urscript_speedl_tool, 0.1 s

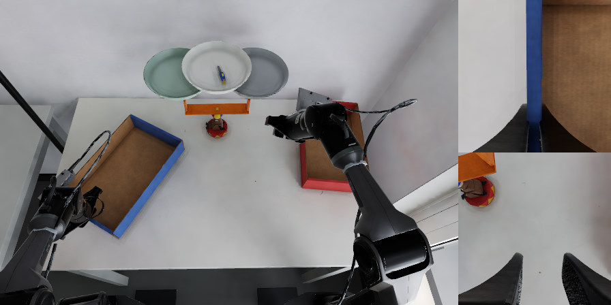R 163 645 418, -21 90 39, 95 27 -12, 34. L -361 789 229, -19 97 12, 48 -1 88, 9. Camera 850, 3 87 48, 100 -3 0

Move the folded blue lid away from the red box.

speedl(in_tool([0.010, 0.004, -0.002, 0.02, 0.00, 0.03]), a=5) # right
rq_move(160) # right
speedl(in_tool([0.098, 0.064, 0.018, 0.12, 0.01, -0.63]), a=5) # left
rq_move(255) # left
